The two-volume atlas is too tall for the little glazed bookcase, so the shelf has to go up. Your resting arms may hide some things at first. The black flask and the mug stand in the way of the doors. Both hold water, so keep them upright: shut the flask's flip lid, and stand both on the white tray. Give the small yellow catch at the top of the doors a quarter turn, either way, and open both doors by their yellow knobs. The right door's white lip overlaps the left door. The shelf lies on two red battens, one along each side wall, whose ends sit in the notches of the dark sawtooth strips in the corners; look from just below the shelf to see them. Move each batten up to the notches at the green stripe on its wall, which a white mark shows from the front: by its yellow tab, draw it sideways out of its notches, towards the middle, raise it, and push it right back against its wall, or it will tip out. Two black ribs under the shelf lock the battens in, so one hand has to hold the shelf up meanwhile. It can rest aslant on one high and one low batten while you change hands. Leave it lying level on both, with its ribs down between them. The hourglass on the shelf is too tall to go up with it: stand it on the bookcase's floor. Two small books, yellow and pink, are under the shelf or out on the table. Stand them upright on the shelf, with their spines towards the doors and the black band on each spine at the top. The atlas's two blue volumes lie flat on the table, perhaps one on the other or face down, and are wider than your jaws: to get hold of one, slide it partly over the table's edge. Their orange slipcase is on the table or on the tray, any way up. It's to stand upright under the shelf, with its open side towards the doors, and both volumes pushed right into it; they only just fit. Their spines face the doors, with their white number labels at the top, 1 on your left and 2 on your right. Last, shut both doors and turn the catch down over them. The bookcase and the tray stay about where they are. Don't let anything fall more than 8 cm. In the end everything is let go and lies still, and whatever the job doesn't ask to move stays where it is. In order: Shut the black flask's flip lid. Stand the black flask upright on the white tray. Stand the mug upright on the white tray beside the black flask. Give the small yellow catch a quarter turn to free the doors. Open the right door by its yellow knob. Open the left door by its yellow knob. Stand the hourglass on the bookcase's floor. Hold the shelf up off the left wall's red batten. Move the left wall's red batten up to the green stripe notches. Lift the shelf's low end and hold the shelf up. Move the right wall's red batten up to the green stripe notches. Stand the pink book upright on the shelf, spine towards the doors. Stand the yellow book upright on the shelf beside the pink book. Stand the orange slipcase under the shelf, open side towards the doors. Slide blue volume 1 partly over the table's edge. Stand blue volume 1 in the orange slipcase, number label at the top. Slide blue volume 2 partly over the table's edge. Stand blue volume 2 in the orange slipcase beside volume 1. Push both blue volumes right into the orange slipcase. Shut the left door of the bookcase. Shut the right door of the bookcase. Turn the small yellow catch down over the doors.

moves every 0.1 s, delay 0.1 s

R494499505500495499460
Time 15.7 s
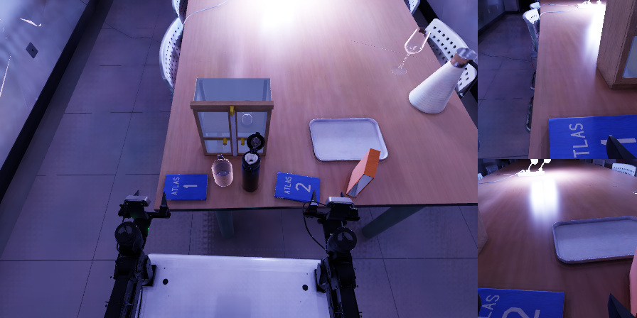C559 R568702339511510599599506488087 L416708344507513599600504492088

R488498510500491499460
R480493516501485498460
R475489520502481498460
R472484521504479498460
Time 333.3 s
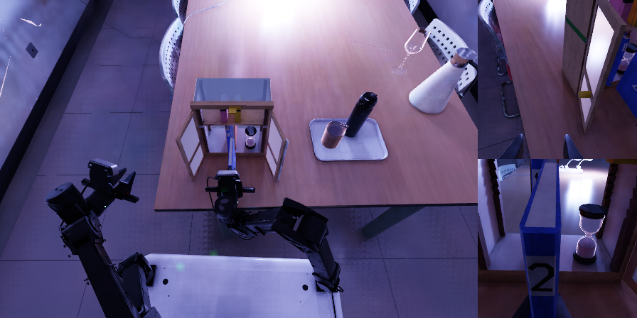C559 R487708365508511599600496492014 L413666344534535588593503463027

R501495501501501503490
R500494501502501503490
R500494501502501503490
R501493501502501503490
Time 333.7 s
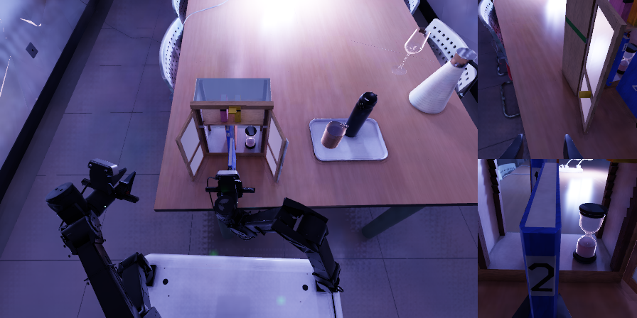C559 R487709365508511599600496492014 L413666344534535588593503463027

R501494501501501503490
R501494501501501503490
R501494501501501503490
R500493501502501503490
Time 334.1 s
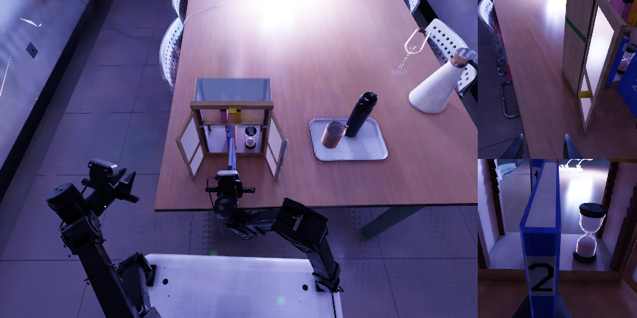C559 R487709365508511599600496492014 L413666344534535588593503463027

R500493501502501503490
R501493501502501503490
R501494501501501503490
R501494501501501503490
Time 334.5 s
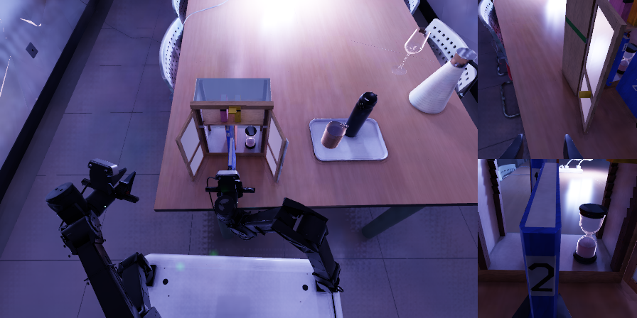C559 R487709365508511599600496492014 L413666344534535588593503463027

R501494501501501503490
R500493501502501503490
R500493501502501503490
R501493501502501503490
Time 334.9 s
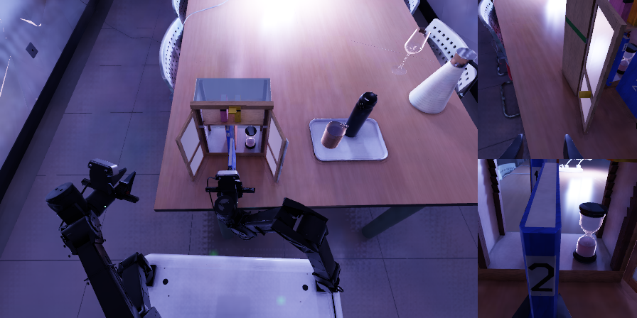C559 R487709365508511599600496492014 L413666344534535588593503463027

R501494501501501503490
R501494501501501503490
R501494501501501502490
R500493501502501503490
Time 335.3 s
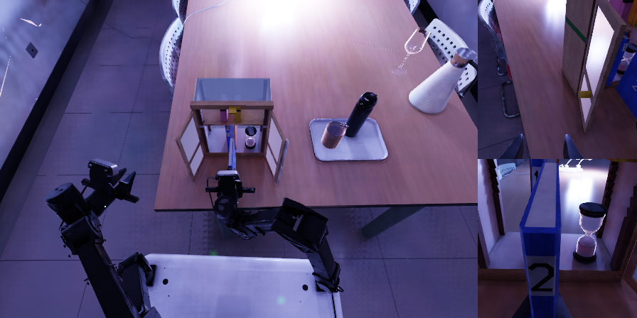C559 R487709365508511599600496492014 L413666344534535588593503463027

R500493501502501503490
R501492504502501503490
R501493507502501503490
R501493509502501503490
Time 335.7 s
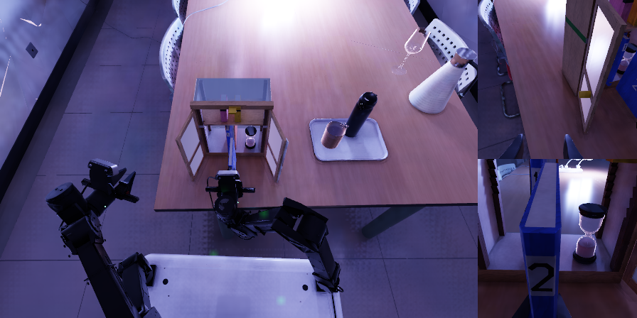C559 R487709366509511599600496492014 L413666344534535588593503463027

R500493509502500503490
R500493508502500503490
R499492506502500504490
R499492506502500503490
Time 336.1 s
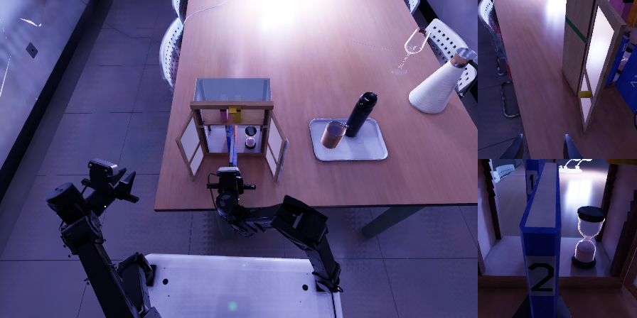C559 R488708369509510599600496491014 L413666344534535588593503463027

R499493508502500503490
R499493509502500503490
R500493507502500503490
R499492506502500503490
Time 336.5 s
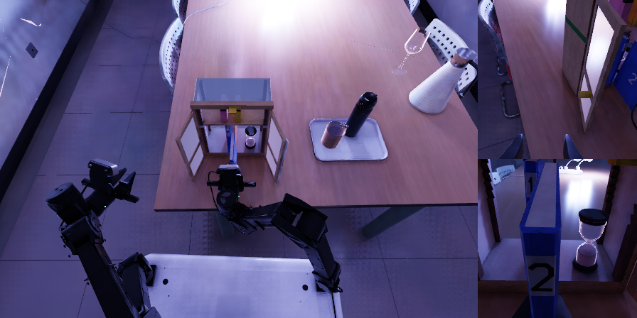C559 R488708371509510599600497492014 L413666344534535588593503463027

R497493507502500503490
R496493506502500503490
R495493504502500503490
R493493504501501503490
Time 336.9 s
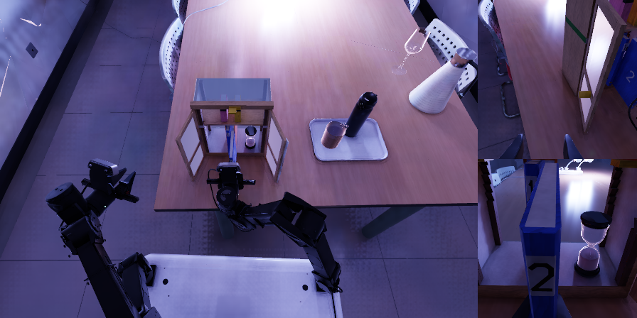C559 R488708373508510599600497492014 L413666344534535588593503463027

R494494504
R496495504
R498495505
R499494507502500502490
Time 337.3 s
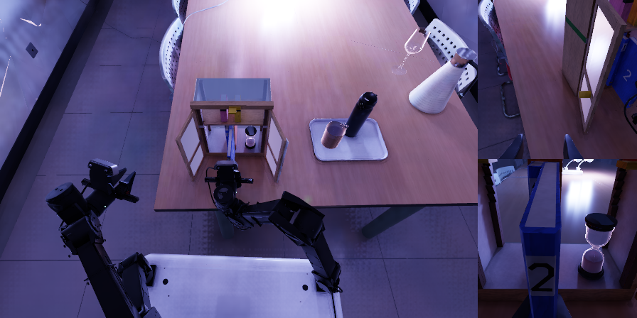C559 R486708374509510599600497491014 L413666344534535588593503463027

R499494508502500503490
R498494509502500503490
R498493508502500503490
R499493508502500503490
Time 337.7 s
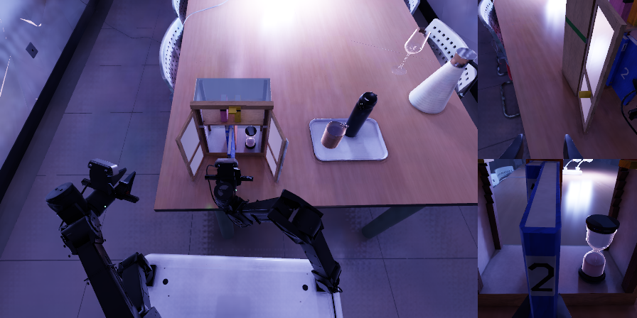C559 R486708377509510599600497491014 L413666344534535588593503463027

R499494508502500503490
R498494507
R498496504
R499499502
